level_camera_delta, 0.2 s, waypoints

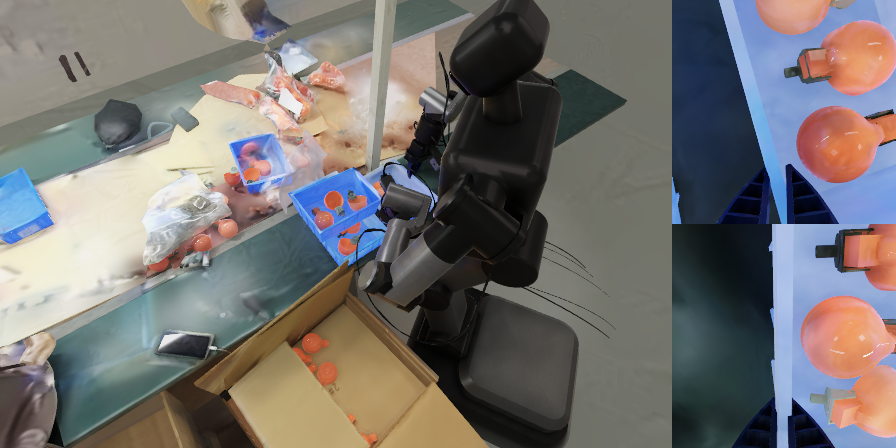R 272 1072 1003, -17 98 -14, -79 -22 -58, 5. L 195 1073 825, 0 86 52, 90 -22 36, 9. Camera 1148, 0 81 59, 100 0 0

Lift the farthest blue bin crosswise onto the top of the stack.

R495484500500500501495 L497484500500501500491
